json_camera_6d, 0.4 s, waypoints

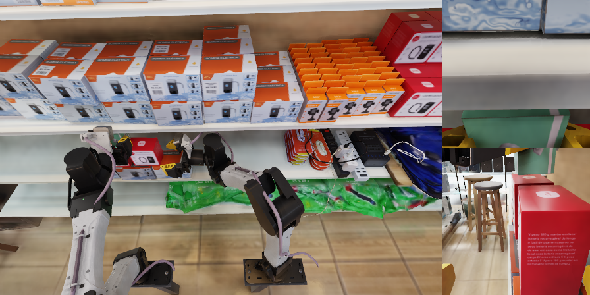R -193 32 738, -100 -4 5, 6 -78 62, 85. L -339 -28 680, -2 -70 71, 100 -2 1, 43. Camera 748, -1 -62 -78
{"right": {"position": [-0.193, 0.032, 0.738], "rotation": [-0.016, -0.623, -0.782, 0.059, -0.781, 0.621], "gripper": 0.085}, "left": {"position": [-0.339, -0.028, 0.680], "rotation": [-0.006, -0.715, -0.700, 1.000, -0.016, 0.007], "gripper": 0.043}}

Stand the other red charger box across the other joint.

{"right": {"position": [-0.196, 0.072, 0.699], "rotation": [-0.010, -0.620, -0.784, 0.039, -0.784, 0.620], "gripper": 0.085}, "left": {"position": [-0.339, -0.028, 0.680], "rotation": [-0.006, -0.707, -0.707, 1.000, -0.017, 0.008], "gripper": 0.026}}
